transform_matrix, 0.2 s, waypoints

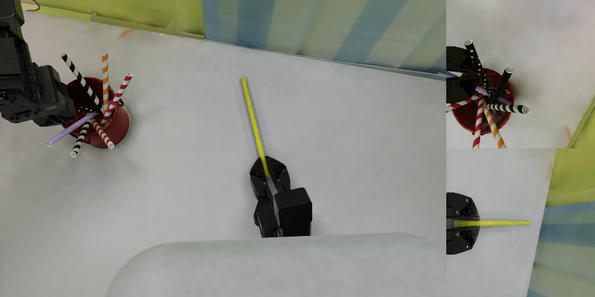R 304 -6 26, 74 34 -58, 42 -91 0, 7. L 290 337 105, 0 0 -100, 48 -88 0, 2. Camera 157 37 887, 18 4 -98, 22 -98 0
right matrix: 0.531 0.416 0.738 0.304 0.241 -0.909 0.339 -0.006 0.812 -0.003 -0.584 0.026; gripper: 0.007
left matrix: 0.880 0.475 0.002 0.290 0.475 -0.880 0.003 0.337 0.003 -0.002 -1.000 0.105; gripper: 0.002

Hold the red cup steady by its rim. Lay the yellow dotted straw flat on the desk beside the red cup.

right matrix: 0.534 0.422 0.733 0.299 0.246 -0.907 0.343 -0.006 0.809 -0.003 -0.588 0.019; gripper: 0.004
left matrix: 0.879 0.476 0.002 0.291 0.476 -0.879 0.004 0.338 0.003 -0.003 -1.000 0.105; gripper: 0.000
